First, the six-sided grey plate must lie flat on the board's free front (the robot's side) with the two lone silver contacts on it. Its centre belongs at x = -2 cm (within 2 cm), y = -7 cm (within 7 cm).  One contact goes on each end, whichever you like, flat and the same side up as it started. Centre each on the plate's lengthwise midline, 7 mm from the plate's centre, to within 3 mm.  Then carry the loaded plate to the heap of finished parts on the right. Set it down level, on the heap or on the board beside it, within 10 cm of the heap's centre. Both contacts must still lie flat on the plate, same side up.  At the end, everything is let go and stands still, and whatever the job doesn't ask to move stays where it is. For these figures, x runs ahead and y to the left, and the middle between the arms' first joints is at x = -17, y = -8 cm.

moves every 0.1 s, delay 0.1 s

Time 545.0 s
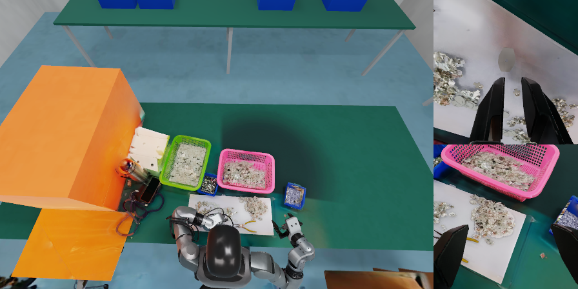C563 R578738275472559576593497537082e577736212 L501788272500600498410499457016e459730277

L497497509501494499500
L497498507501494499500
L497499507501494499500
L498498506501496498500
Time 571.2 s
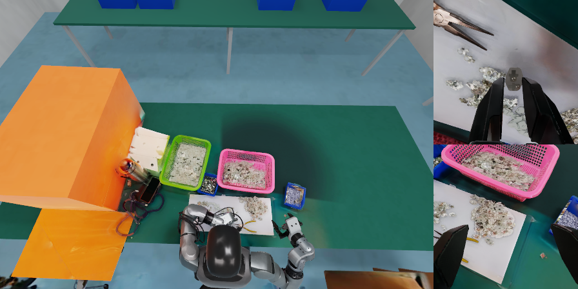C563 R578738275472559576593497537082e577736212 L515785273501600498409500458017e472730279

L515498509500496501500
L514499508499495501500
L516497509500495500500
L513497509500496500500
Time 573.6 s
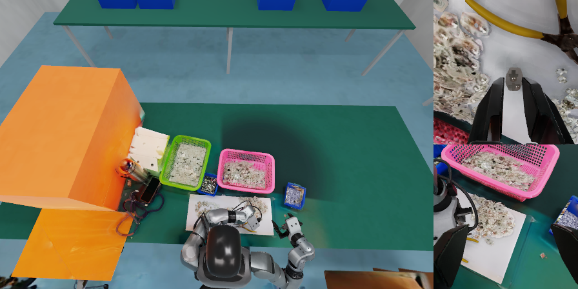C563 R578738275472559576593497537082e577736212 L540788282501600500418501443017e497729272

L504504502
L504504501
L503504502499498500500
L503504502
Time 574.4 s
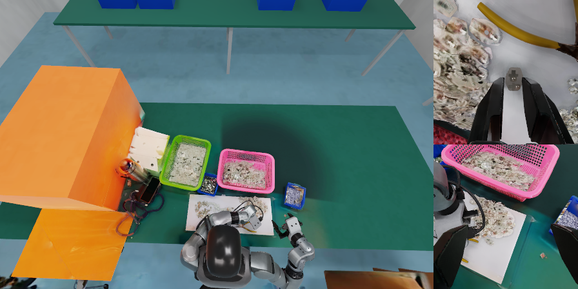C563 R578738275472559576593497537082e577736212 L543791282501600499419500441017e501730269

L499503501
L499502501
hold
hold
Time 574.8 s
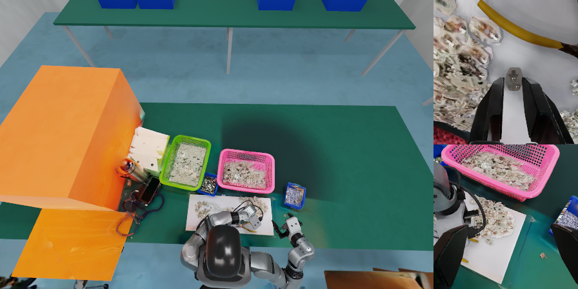C563 R578738275472559576593497537082e577736212 L543791283501600499420500441017e501730269

hold
L500501501
L500502501
L500501501500499500509
L500501500500499499509
L500501499499499500506
L499501498
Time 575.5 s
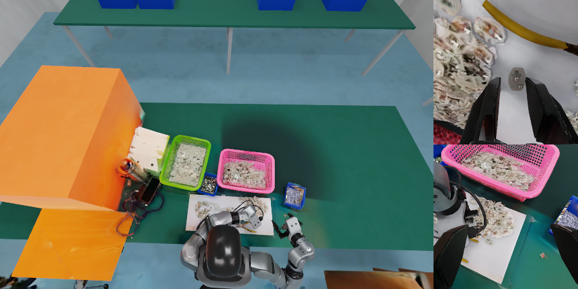C563 R578738275472559576593497537082e577736212 L543791283502600500419502441024e502730268

L498501499
L499501498
L498496499
L498491499
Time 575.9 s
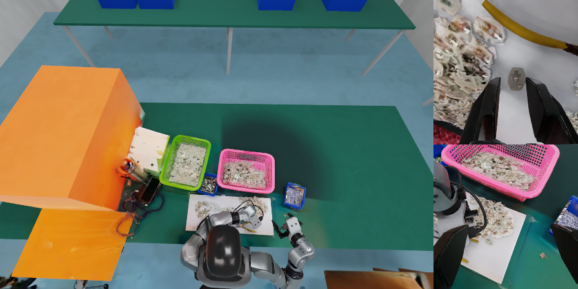C563 R578738275472559576593497537082e577736212 L543791283501600500420501440024e502730269

L498482497
L497474497
L489470495
L483469492
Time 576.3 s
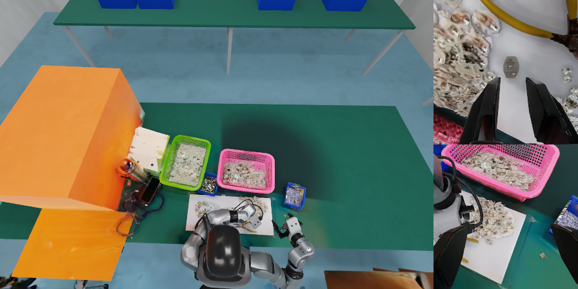C563 R578738275472559576593497537082e577736212 L541786283500600500420500440024e498728272

L479472491
L479475491
L488484494
L497490496
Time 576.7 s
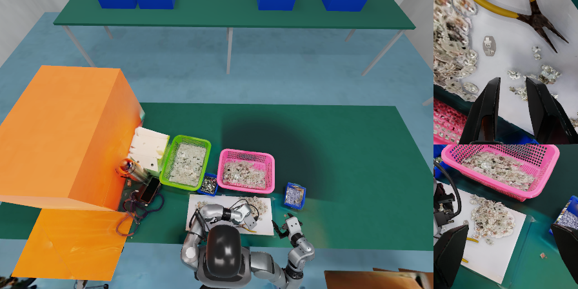C563 R578738275472559576593497537082e577736212 L533778281500600499420499440024e491724278

L502495499
L502495501
L502496502
L502496502
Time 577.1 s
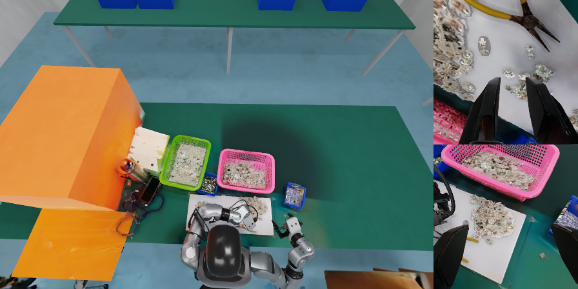C563 R578738275472559576593497537082e577736212 L532777280500600498419499441024e489723279

L502496502
L502496502
L502496502
L502496502
L501497502
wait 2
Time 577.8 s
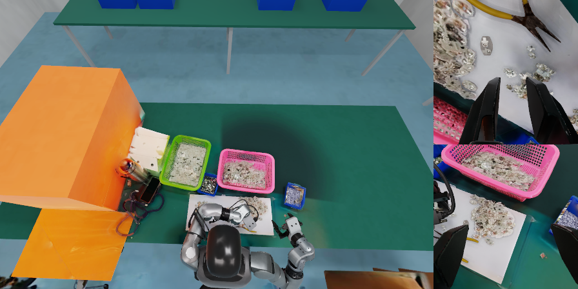C563 R578738275472559576593497537082e577736212 L533776280501600498420500441024e489723279

hold
hold
hold
hold
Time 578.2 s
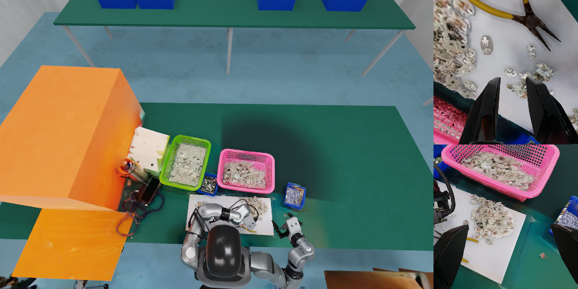C563 R578738275472559576593497537082e577736212 L533776281501600498420500440024e489723279

hold
hold
hold
hold
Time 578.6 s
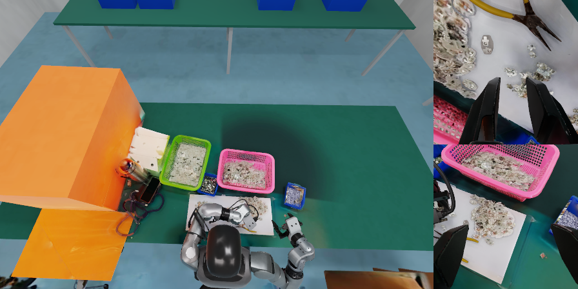C563 R578738275472559576593497537082e577736212 L533776281501600499420500440024e489723279

hold
hold
hold
hold
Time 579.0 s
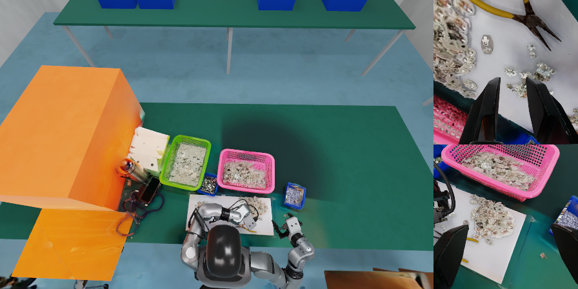C563 R578738275472559576593497537082e577736212 L533776281501600499420500440024e489723279

done
